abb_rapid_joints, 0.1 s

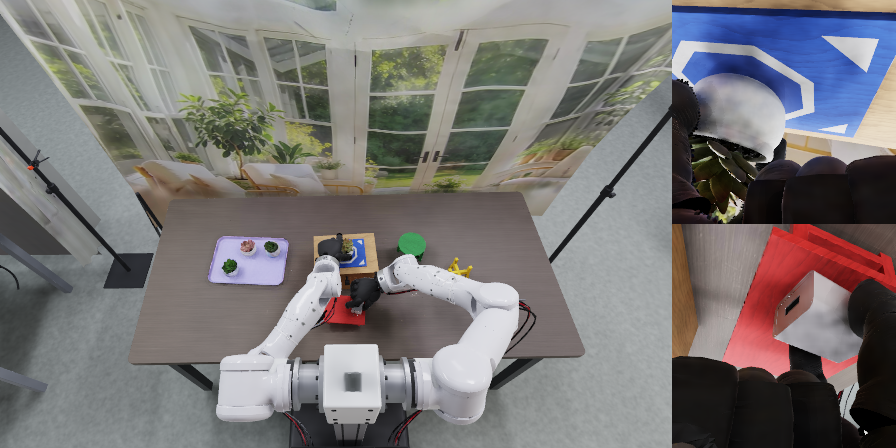R joints -29 -52 -10 -79 -61 -42 -21, 360 -35 70, -48 14 -87, -27 -96 0, 31, tips 9 -120 197, 11 -166 193, -2 -123 118, 10 -123 107, 24 -120 99. L joints 76 -80 -54 -94 68 36 -24, 537 15 155, 33 -58 -74, 87 49 0, 49, tips -33 108 201, -29 171 199, -28 122 116, -12 121 111, 6 120 103. Camera -180 16 1365, 57 1 -82, -1 -100 -2
T_ROB_R: MoveAbsJ [-28.5,-51.6,-9.7,-79.4,-60.8,-42.0,-20.7], vmax, fine, tool0;
T_ROB_R: g_MoveTo 30.7;
T_ROB_R: Set_thumb [8.8,-119.6,196.8];
T_ROB_R: Set_index [11.4,-166.2,192.6];
T_ROB_R: Set_middle [-2.5,-122.7,118.3];
T_ROB_R: Set_ring [10.0,-123.2,107.3];
T_ROB_R: Set_little [23.6,-120.4,99.1];
T_ROB_L: MoveAbsJ [76.1,-80.4,-53.7,-93.9,68.0,35.8,-24.4], vmax, fine, tool0;
T_ROB_L: g_MoveTo 49.3;
T_ROB_L: Set_thumb [-33.3,107.6,200.8];
T_ROB_L: Set_index [-28.9,171.2,199.4];
T_ROB_L: Set_middle [-27.5,122.3,116.4];
T_ROB_L: Set_ring [-11.9,120.5,111.2];
T_ROB_L: Set_little [6.1,119.5,103.5];

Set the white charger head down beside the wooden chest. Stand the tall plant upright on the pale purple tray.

T_ROB_R: MoveAbsJ [-28.3,-51.5,-9.7,-79.5,-60.7,-42.2,-20.8], vmax, fine, tool0;
T_ROB_R: g_MoveTo 19.3;
T_ROB_L: MoveAbsJ [76.0,-80.3,-53.7,-94.2,68.1,35.8,-24.7], vmax, fine, tool0;
T_ROB_L: g_MoveTo 41.2;
